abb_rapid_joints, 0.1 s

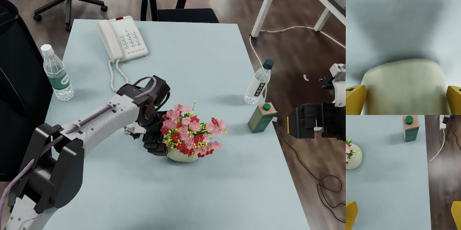R joints -14 77 98 -84 -5 -10, 275 -362 323, 47 -2 -88, -4 -100 0, 94. L joints -36 146 127 -54 21 -113, 417 -67 41, 2 -45 -89, 96 -24 15, 77. Camera 5 -8 737, 59 -10 -81, -6 -100 7
T_ROB_R: MoveAbsJ [-13.8,77.0,98.3,-83.7,-4.8,-9.8], vmax, fine, tool0;
T_ROB_R: g_MoveTo 94.0;
T_ROB_L: MoveAbsJ [-35.8,145.5,126.6,-53.5,21.3,-113.1], vmax, fine, tool0;
T_ROB_L: g_MoveTo 77.3;

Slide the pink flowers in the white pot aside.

T_ROB_L: MoveAbsJ [-37.0,147.0,128.8,-54.8,19.9,-114.1], vmax, fine, tool0;
T_ROB_L: g_MoveTo 76.4;
